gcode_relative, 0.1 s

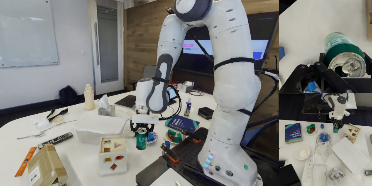R 380 81 139, 0 0 -100, 66 75 0, 65. Camera -100 559 650, 69 -64 -34, -67 -74 4

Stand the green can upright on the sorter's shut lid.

G91 G1 X0.0 Y-0.3 Z7.0 A0.0 B0.0 C0.0 S65.1
